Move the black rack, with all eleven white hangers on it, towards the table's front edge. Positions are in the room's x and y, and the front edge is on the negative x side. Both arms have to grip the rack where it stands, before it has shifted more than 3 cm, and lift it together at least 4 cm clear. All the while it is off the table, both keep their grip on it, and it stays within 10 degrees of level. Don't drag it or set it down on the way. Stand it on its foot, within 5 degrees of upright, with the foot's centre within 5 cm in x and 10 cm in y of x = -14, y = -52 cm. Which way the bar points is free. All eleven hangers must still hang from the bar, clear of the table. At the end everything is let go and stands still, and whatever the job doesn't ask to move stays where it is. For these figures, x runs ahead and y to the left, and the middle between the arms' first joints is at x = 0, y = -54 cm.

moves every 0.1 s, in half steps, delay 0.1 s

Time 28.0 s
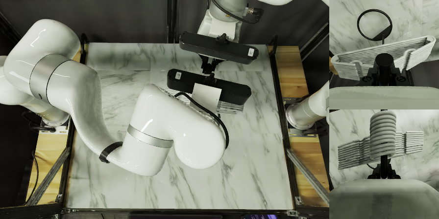C571 R531649333493595470596499473012 L521650296512590542404500527012

R427486430 L430486431
R427494430 L428494432
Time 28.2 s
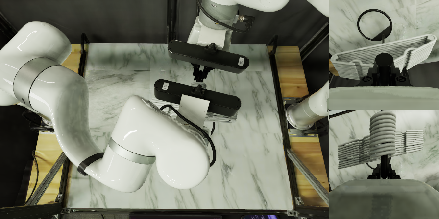C571 R524647325493595470596499473012 L514648289512590542404500526012

R427500430 L428500432
R432510436 L433510438
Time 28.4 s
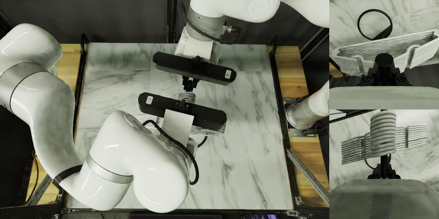C571 R516647318493595470596499473012 L506648281512590542404500527012

R440518444 L441518446
R459530462 L459530463
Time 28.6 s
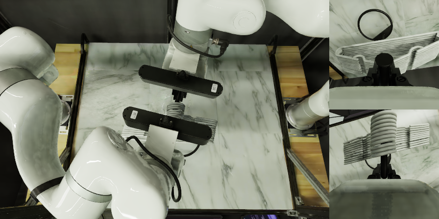C571 R510649311492595470596499473012 L499650275512590542404500527012

R473538475 L472540477
R488540488 L487542490
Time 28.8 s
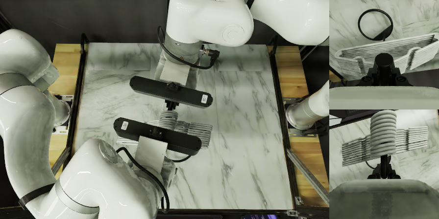C571 R506652308492595470596499473012 L496653271512590542404500527012

R498538495 L496540500
R502528499 L499530503
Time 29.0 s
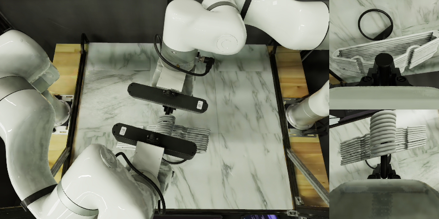C571 R505657307492595470596499473012 L495658270512590542404500527012

R502520499 L499520503
R502512499 L499512503
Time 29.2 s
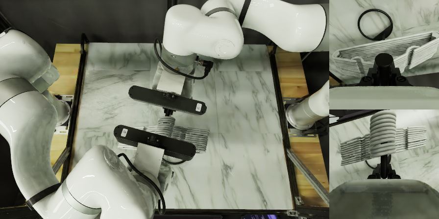C571 R505660307492595470596499473012 L495661270512590542404500527012

R502508499 L500508500
L500504500
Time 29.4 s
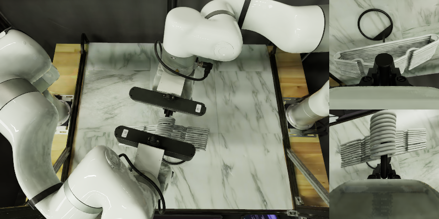C571 R505661307492595470596499473012 L495662271512590542404500527012

R499502498
hold
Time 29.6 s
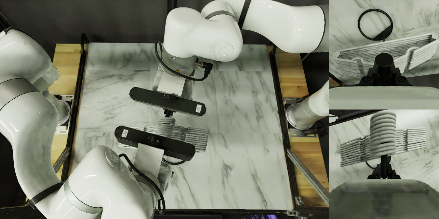C571 R505662307492595470596499473012 L495663270512590542404500527012

hold
hold
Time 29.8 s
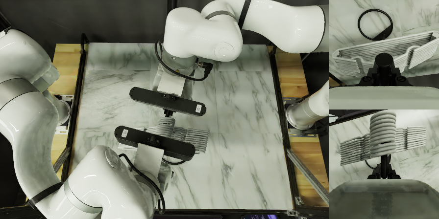C571 R505662307492595470596500473012 L495663270512590542404500527012

hold
hold
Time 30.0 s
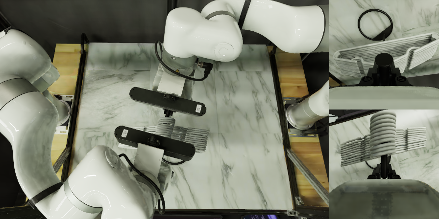C571 R505662307492595470596500473012 L495663270512590542404500527012

hold
hold
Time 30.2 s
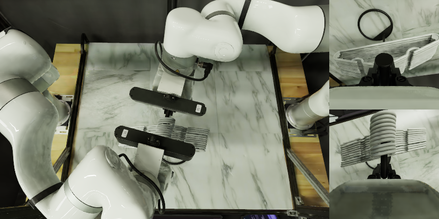C571 R505662307492595470596500473012 L495663270512590542404500527012

R500500500500500500540 L500500500500500500540
R500498500500500500540 L500500500500500500540
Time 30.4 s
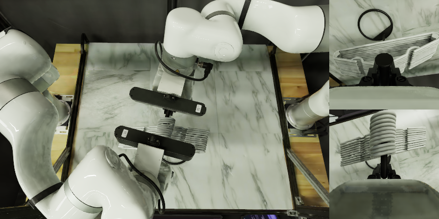C571 R505662307492595470596500473015 L495663270512590542404500527015

R503486503500500500540 L498488495500500500540
R503476507500500500540 L495478489500500500540
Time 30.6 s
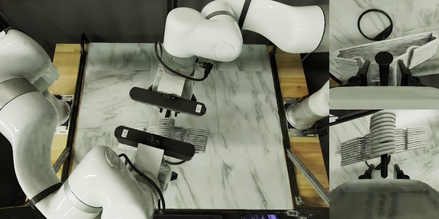C571 R505661307492595470596499473045 L494662271512590542404500527044

R509448516501500502538 L489454474500500500538
R515428524501500502526 L481434467500500500527
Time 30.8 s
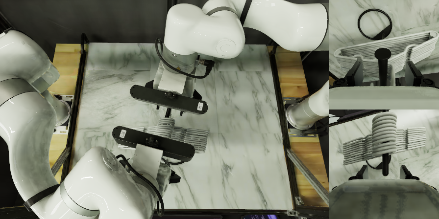C571 R506658307493595470596499474071 L493659269511590543404500526069

R537420525499500503511 L461428463497502497512
R557424525 L441434465
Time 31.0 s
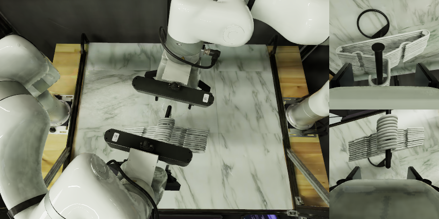C571 R509651310493595470596499474088 L490652266511590543404499526087

R575448515 L427454478
R580472508 L422472487
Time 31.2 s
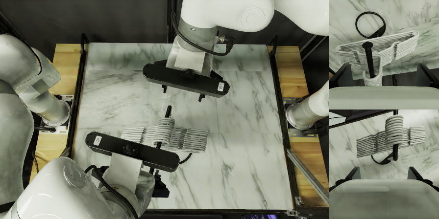C571 R515644312492595470596500474089 L483646263512590542404500527088

R563488503 L440488498
R542496501 L459496501
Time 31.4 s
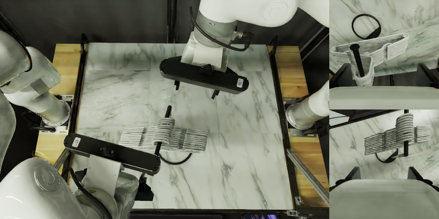C571 R523642312492595470597500474089 L476644262512590542404501527088

R521500502 L480500500
R507500501 L493498499
